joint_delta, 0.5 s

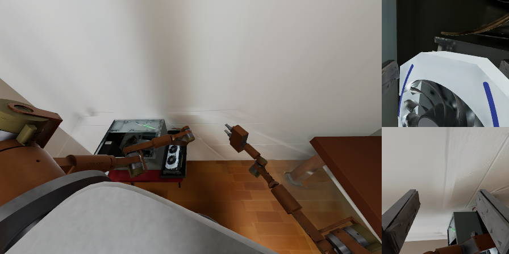R joints 135 -96 -118 -48 137 14 -29, 705 41 277, 64 76 -10, -4 -10 -99, 44. L joints 49 96 -62 -50 -2 94 -67, 574 396 56, -3 42 -91, 48 -79 -38, 78. Base. Head 23 49. Camera 114 22 919, 60 28 -75, 38 -92 -4

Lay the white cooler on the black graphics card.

R500500500500500500500499 L497500518521485480489459 B500500500 E500499
